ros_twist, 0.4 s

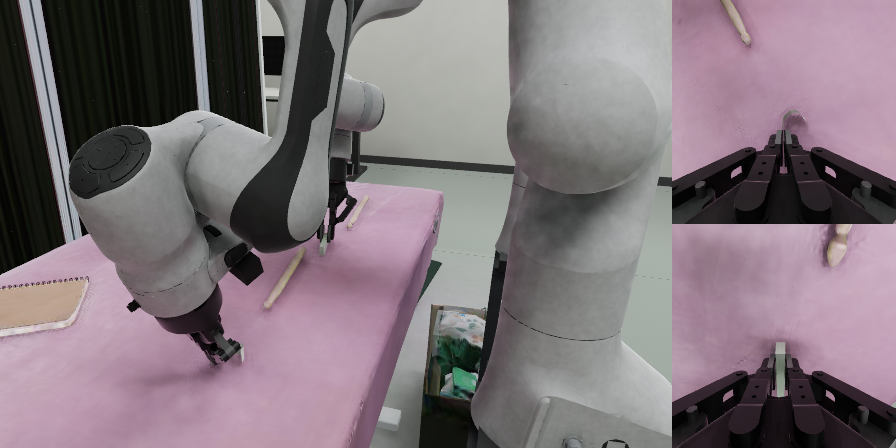R 411 -163 26, -8 33 -94, -97 -23 0, 9. L 393 278 26, 9 -46 -88, -91 32 -26, 2. Camera 65 721 399, 32 -88 -35, -94 -35 1

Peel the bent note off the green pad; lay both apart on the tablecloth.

right_twist: {linear: {x: 0.000, y: 0.000, z: 0.000}, angular: {x: 0.00, y: 0.01, z: -0.02}}
right_gripper: {position: 0.028}
left_twist: {linear: {x: 0.000, y: 0.000, z: 0.000}, angular: {x: 0.00, y: 0.00, z: 0.00}}
left_gripper: {position: 0.021}
